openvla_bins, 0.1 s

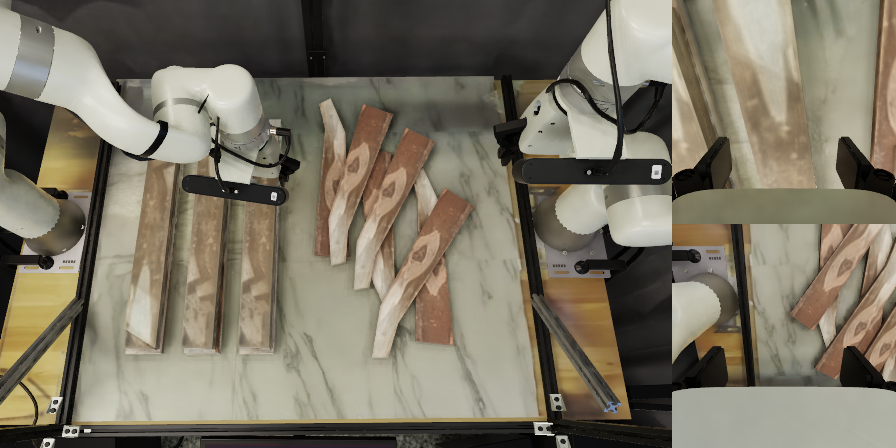R 302 -100 732, 0 34 94, -100 -1 0, 88. L -149 -94 960, 1 34 94, 99 15 -7, 86. Camera 954, -1 -34 -94

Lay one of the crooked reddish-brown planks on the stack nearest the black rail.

128 128 128 128 128 128 254 149 121 131 128 130 131 249
